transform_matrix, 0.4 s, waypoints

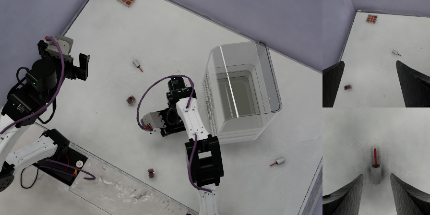R 277 -6 28, -35 25 -90, 61 79 -1, 42. L 247 314 379, 95 18 -24, 17 -98 -6, 86. Camera -108 -178 1449, 29 16 -94, 48 -88 0
right matrix: -0.711 0.612 -0.346 0.277 0.557 0.791 0.253 -0.006 0.428 -0.012 -0.903 0.028; gripper: 0.042
left matrix: 0.251 0.173 0.952 0.247 -0.016 -0.983 0.183 0.314 0.968 -0.061 -0.244 0.379; gripper: 0.086

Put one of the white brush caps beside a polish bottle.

right matrix: -0.722 0.595 -0.353 0.274 0.547 0.804 0.236 -0.008 0.424 -0.023 -0.905 0.017
left matrix: 0.250 0.173 0.953 0.247 -0.016 -0.983 0.183 0.314 0.968 -0.061 -0.243 0.379
